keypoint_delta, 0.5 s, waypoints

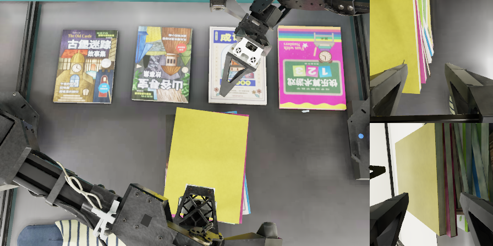R 68 628 237, -54 39 -75, 10 91 40, 52. L 5 615 -28, 3 99 13, -15 13 -98, 37. Camera 809, -2 97 25, 100 2 0

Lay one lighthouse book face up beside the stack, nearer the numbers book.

R455536538567438471555440432 L508508508501499503499501494
